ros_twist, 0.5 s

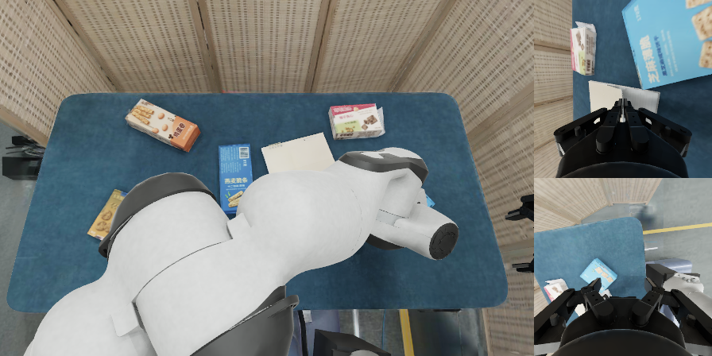R 328 -423 318, -1 1 -100, -100 0 1, 85. L 463 -184 90, 50 25 -83, -74 -38 -56, 4. Camera 178 33 873, 35 4 -94, 14 -99 1

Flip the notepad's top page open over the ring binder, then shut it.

right_twist: {linear: {x: 0.000, y: 0.000, z: 0.000}, angular: {x: 0.00, y: 0.00, z: 0.00}}
right_gripper: {position: 0.062}
left_twist: {linear: {x: -0.032, y: -0.014, z: -0.032}, angular: {x: -0.03, y: 0.07, z: -0.03}}
left_gripper: {position: 0.047}
